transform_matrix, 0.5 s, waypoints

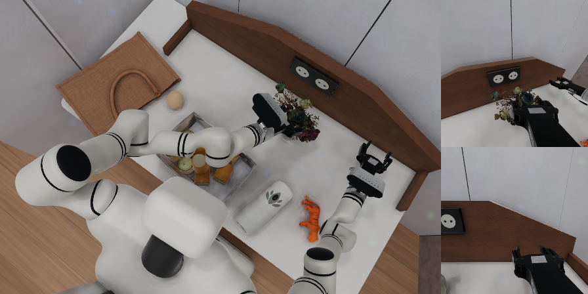R 585 -296 106, 97 0 -25, 1 -100 5, 62. L 485 -28 186, 77 -28 -57, -34 -94 0, 62. Camera 76 -66 1118, 22 17 -96, 59 -81 -1
right matrix: 0.247 0.010 0.969 0.585 0.047 -0.999 -0.001 -0.296 0.968 0.045 -0.248 0.106; gripper: 0.062
left matrix: 0.538 -0.337 0.773 0.485 -0.191 -0.941 -0.278 -0.028 0.821 0.003 -0.571 0.186; gripper: 0.062

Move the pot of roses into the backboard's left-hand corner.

left matrix: 0.537 -0.339 0.773 0.508 -0.189 -0.941 -0.281 -0.036 0.822 0.004 -0.569 0.170
